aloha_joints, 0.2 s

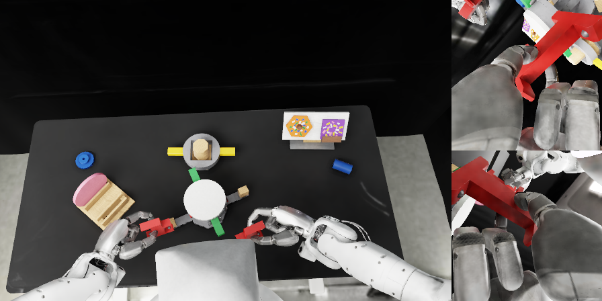R joints 41 -84 20 121 -61 -6 21, 296 -113 186, -21 92 -34, -97 -14 22, 18, tips -53 -78 196, -49 -105 195, -30 -76 98, -10 -80 91, 9 -86 81. L joints 100 -79 -48 125 -56 -42 7, 344 152 161, 18 -84 -50, 95 28 -12, 16, tips -43 84 190, -44 110 192, -25 80 97, -5 82 92, 13 87 82. Camera 69 -34 1240, 41 -3 -91, -10 -99 -2
[1.737, -1.372, -0.844, 2.182, -0.972, -0.729, 0.116, 0.16, -0.043, 0.084, 0.190, -0.044, 0.110, 0.192, -0.025, 0.080, 0.097, -0.005, 0.082, 0.092, 0.013, 0.087, 0.082, 0.722, -1.465, 0.356, 2.112, -1.064, -0.113, 0.369, 0.19, -0.053, -0.078, 0.196, -0.049, -0.105, 0.195, -0.030, -0.076, 0.098, -0.010, -0.080, 0.091, 0.009, -0.086, 0.081]

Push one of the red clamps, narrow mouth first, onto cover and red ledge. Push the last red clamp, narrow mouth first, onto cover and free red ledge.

[1.740, -1.367, -0.838, 2.188, -0.966, -0.746, 0.109, 0.00, -0.043, 0.084, 0.190, -0.044, 0.110, 0.192, -0.025, 0.080, 0.097, -0.005, 0.082, 0.092, 0.013, 0.087, 0.082, 0.734, -1.476, 0.364, 2.100, -1.052, -0.085, 0.389, 0.00, -0.053, -0.078, 0.196, -0.049, -0.105, 0.195, -0.030, -0.076, 0.098, -0.010, -0.080, 0.091, 0.009, -0.086, 0.081]
